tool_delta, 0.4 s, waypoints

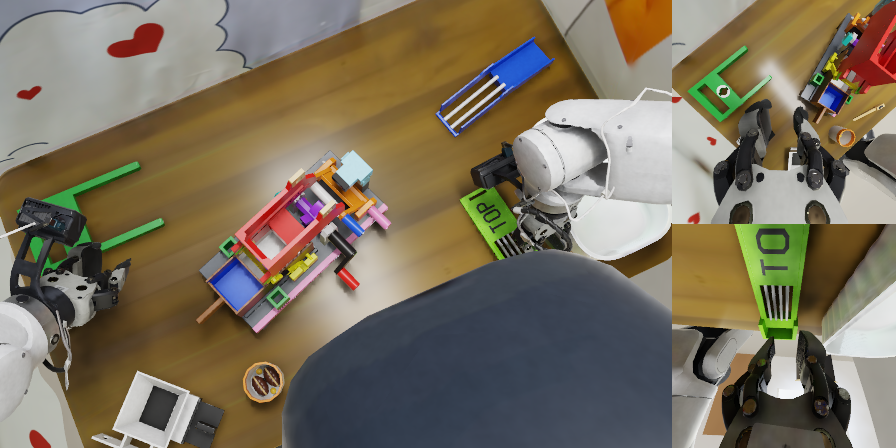R 310 954 175, 13 94 -31, 87 4 49, 31. L -298 830 127, 27 78 56, 95 -14 -26, 28. Camera 1030, 0 98 21, 100 0 0

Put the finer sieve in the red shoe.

R488516509496498502499 L500500500500500500501
